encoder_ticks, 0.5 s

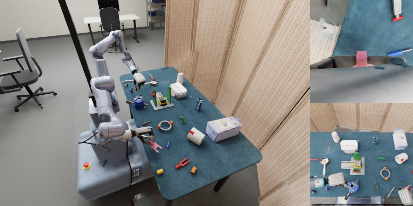R joints -2 -77 -19 -102 -91 94 -86, 210 -390 67, 23 -44 -87, 89 46 0, 15, tips -6 111 104, -24 128 132, -28 82 82, -48 88 81, -64 89 70. L joints -55 -60 14 -98 120 58 -11, 247 142 133, -26 -10 -96, 29 -96 2, 24, tips -17 108 105, -2 129 134, 8 89 66, 27 85 67, 45 85 61. Camera 66 -923 873, 24 73 -65, 95 -32 -1
2027,1171,1833,884,1018,3114,1065,15,-6,111,104,-24,128,132,-28,82,82,-48,88,81,-64,89,70,1419,1370,2207,931,3408,2708,1920,24,-17,108,105,-2,129,134,8,89,66,27,85,67,45,85,61

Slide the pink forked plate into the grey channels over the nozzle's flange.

2027,1171,1833,884,1018,3114,1065,0,-6,111,105,-24,129,132,-28,82,82,-48,88,81,-64,89,70,1246,1288,2230,1121,3556,2821,1741,0,-17,108,105,-2,129,134,8,89,66,27,85,67,45,85,61
